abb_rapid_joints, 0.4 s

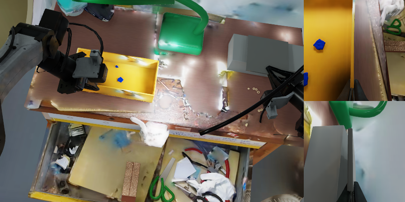R joints -30 126 54 56 -62 -102, 469 -413 84, 84 53 -13, 14 3 99, 3. L joints -16 135 110 -57 39 82, 436 73 63, -7 -64 -77, -98 17 -5, 3. Camera 7 16 843, 44 -11 -89, -6 -99 9
T_ROB_R: MoveAbsJ [-30.1,126.3,54.1,55.9,-61.7,-101.5], vmax, fine, tool0;
T_ROB_R: g_MoveTo 3.1;
T_ROB_L: MoveAbsJ [-16.3,135.2,110.2,-56.6,38.9,81.8], vmax, fine, tool0;
T_ROB_L: g_MoveTo 2.8;

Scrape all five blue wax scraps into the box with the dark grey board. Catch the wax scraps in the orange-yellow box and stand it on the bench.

T_ROB_R: MoveAbsJ [-30.8,132.2,55.1,64.8,-62.3,-100.4], vmax, fine, tool0;
T_ROB_R: g_MoveTo 0.0;
T_ROB_L: MoveAbsJ [-15.6,138.8,110.2,-57.2,41.4,83.5], vmax, fine, tool0;
T_ROB_L: g_MoveTo 0.0;
